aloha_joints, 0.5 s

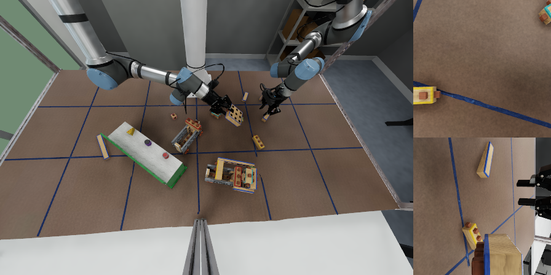R joints 23 -41 80 -29 94 -82, 440 180 229, 31 79 -53, 8 54 84, 44. L joints -51 -90 -118 -103 -130 18, 397 416 176, -4 -14 -99, -95 -30 8, 46. Camera 857 1 809, -41 7 -91, 6 100 5
[-0.890, -1.567, -2.057, -1.796, -2.271, 0.320, 0.53, 0.401, -0.714, 1.388, -0.509, 1.642, -1.431, 0.50]

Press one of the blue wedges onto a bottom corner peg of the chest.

[-0.854, -1.514, -2.078, -1.761, -2.218, 0.227, 0.53, 0.401, -0.714, 1.388, -0.509, 1.642, -1.431, 0.04]
